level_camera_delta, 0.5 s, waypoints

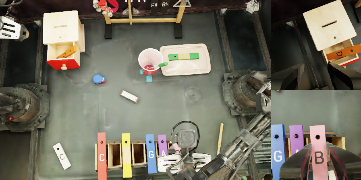R 129 699 5, -1 87 50, 100 -2 5, 27. L -410 618 391, 12 90 41, 96 0 -28, 42. Camera 854, -1 96 28, 100 1 0

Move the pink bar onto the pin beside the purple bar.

R498496501500501502473 L501500500500501501501
